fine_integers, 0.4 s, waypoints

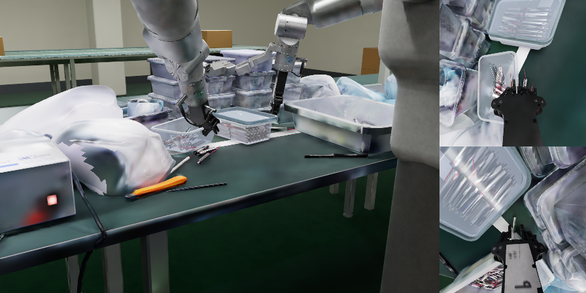R 562 -75 58, 23 2 -97, 80 -58 17, 24. L 494 203 55, 49 -45 -74, -85 -44 -29, 2. Camera -383 718 315, 81 -52 -28, -54 -84 0
56217,-7540,5804,26956,14021,3269,2368,49417,20283,5537,23465,-15973,10737,175

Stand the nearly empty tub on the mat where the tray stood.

56219,-7546,5802,26938,14025,3267,2442,49723,20099,7622,23386,-15955,10973,0
